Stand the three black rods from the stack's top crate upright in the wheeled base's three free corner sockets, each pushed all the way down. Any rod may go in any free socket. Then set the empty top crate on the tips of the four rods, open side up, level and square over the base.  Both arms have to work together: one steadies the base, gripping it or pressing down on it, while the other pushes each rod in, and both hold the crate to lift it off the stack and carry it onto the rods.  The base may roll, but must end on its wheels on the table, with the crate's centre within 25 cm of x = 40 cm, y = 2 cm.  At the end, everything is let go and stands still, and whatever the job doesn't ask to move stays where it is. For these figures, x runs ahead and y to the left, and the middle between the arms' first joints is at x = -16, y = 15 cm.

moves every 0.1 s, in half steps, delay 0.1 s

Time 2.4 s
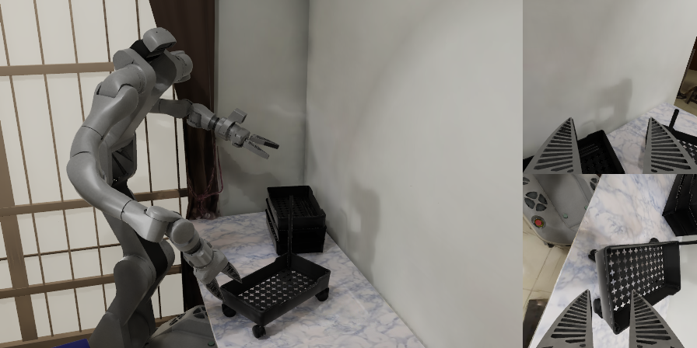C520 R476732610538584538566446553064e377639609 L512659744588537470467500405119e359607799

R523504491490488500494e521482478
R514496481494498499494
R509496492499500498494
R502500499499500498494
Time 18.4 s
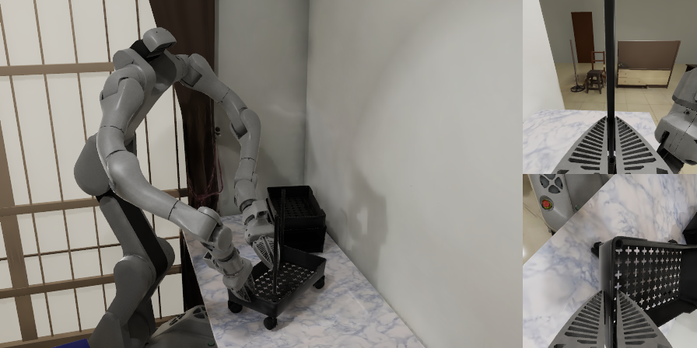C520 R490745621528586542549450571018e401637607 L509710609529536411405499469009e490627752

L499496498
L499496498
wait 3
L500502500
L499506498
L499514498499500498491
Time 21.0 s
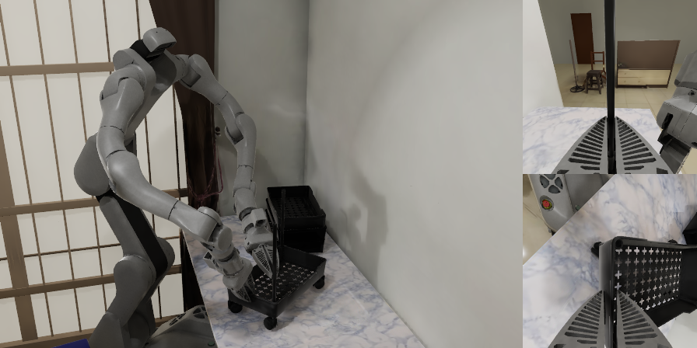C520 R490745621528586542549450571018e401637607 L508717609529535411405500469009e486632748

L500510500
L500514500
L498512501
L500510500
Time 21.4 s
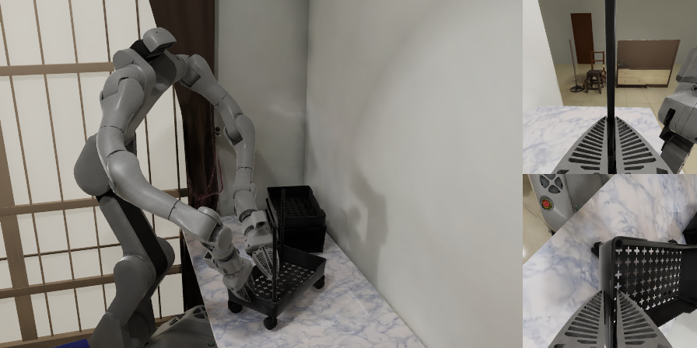C520 R490745621528586542549450571018e401637607 L508719609529535411405500469009e485632747

L500510500
L500510500
L500508500
L500506500
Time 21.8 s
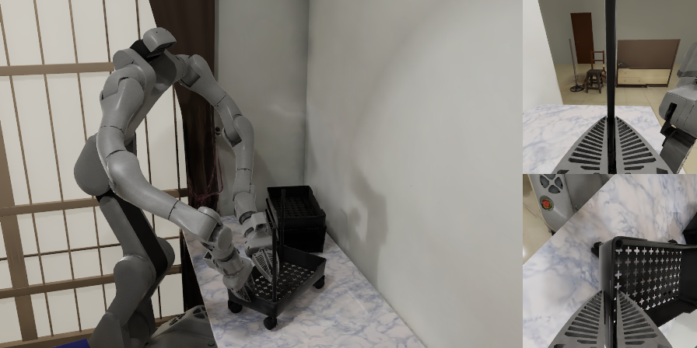C520 R490745621528586542549450571018e401637607 L508721609529535411405500469009e483633746

L500506500
L500506500
L500508500
L500508500
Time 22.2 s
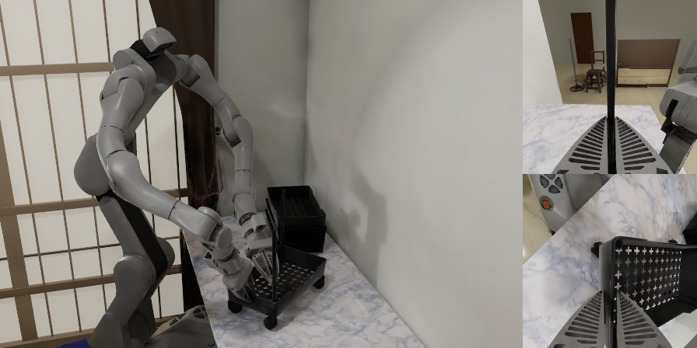C520 R490745621528586542549450571018e401637607 L508722609529535411405500469009e483634746

L502506499
L502506499
L500506500
L500508500
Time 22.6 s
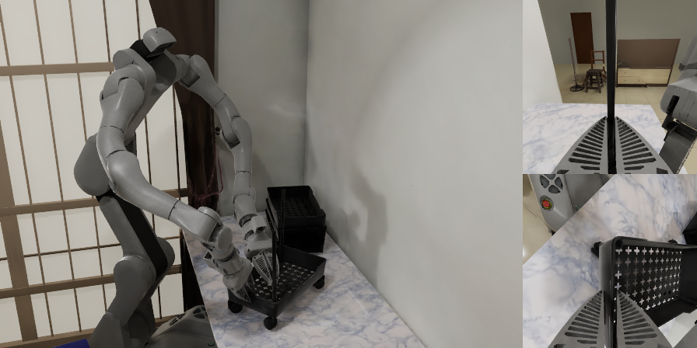C520 R490745621528586542549450571018e401637607 L508723609529535411405500469009e482635745

L500510500
L501512502
L500500500
L500500500500500500491
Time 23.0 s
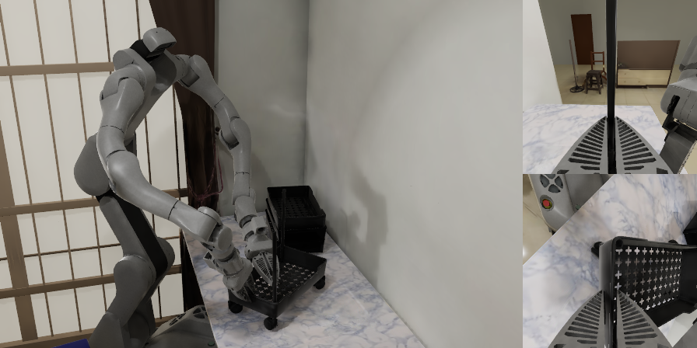C520 R490745621528586542549450571018e401637607 L508723608529534410405500469009e481635744

hold
hold
hold
hold
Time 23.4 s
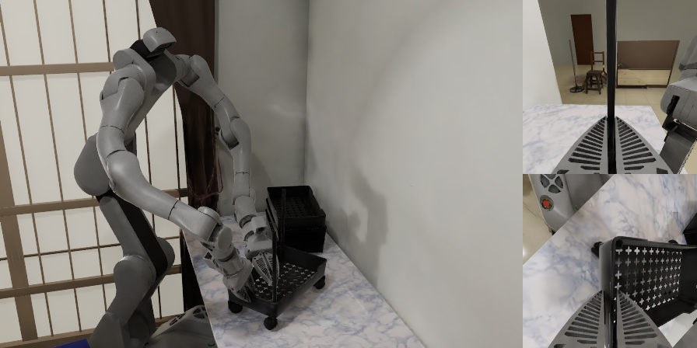C520 R490745621528586542549450571018e401637607 L508723608529534410405500469009e481635744

L500502507497500499491
L498500511494498499491
L498500508
hold
L501500502500500500531
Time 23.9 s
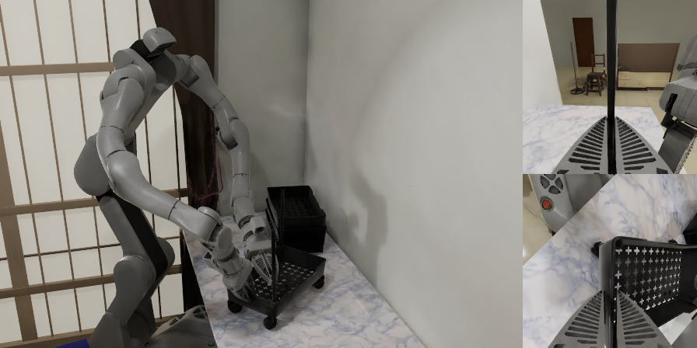C520 R490745621528586542549450571018e401637607 L508723610530531410405499469009e480636744

L501500502500500500531
L501500502500500500524
hold
hold
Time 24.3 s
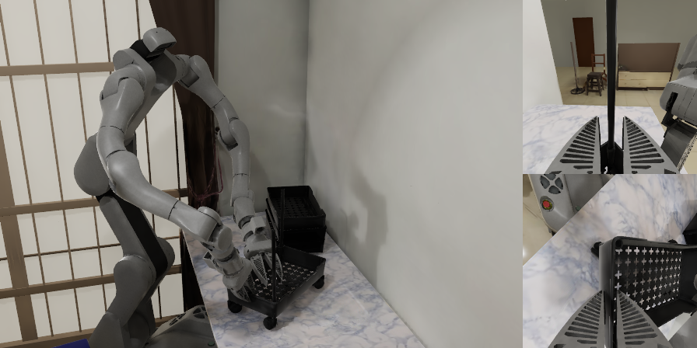C520 R490745621528586542549450571018e401637607 L508723610530531410405499469039e480636745

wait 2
L499498503
L497496507
L495488525
L494482543
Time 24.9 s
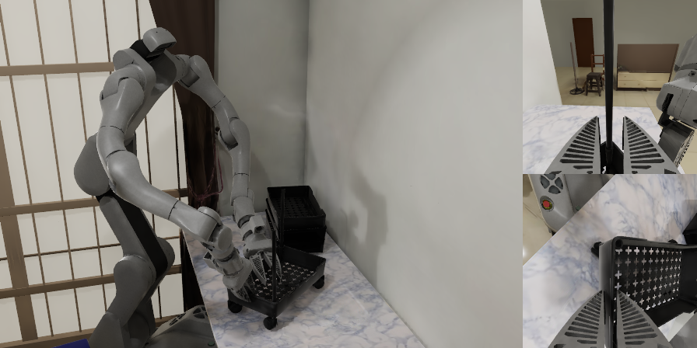C520 R490745621528586542549450571018e401637607 L507722611529531409405499469039e481636747

L519470560509498496500
L543460565519496492500
L592438565529494485500
L625428564537494479500e573396564
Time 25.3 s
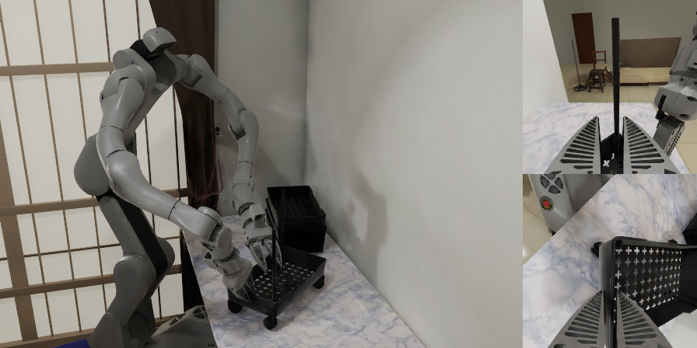C520 R490745621528586542549450571018e401637607 L512715623532540414405506468039e492625760

L649418564542492476500e565388548
L649420567544490476500
L637428575547492480500
L628434579545494484500
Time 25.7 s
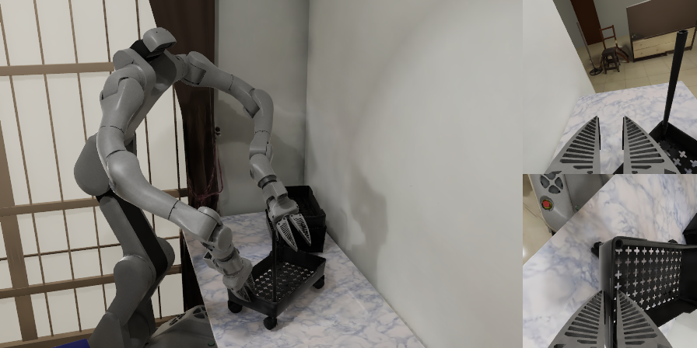C520 R490745621528586542549450571018e401637607 L535703634542556429409527468039e502607767

L598466610545492495500e519422521
L568494633546492507500e509440530
L540530660547492516500
L535534666545492520500
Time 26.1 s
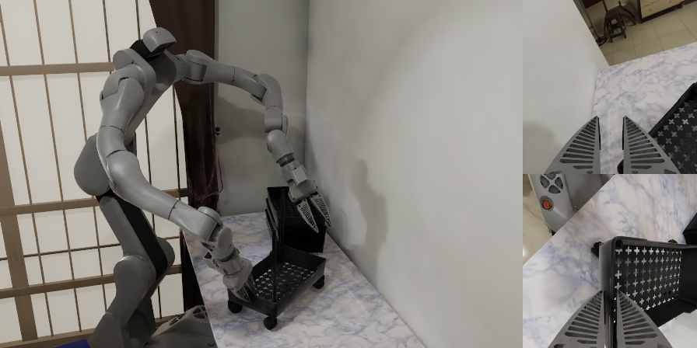C520 R490745621528586542549450571018e401637607 L552700661543578455410536476039e507590770

L536530667545490520500
L537528669547490519500
L535530666547490519500e505470479
L537526662544490518500e505476465
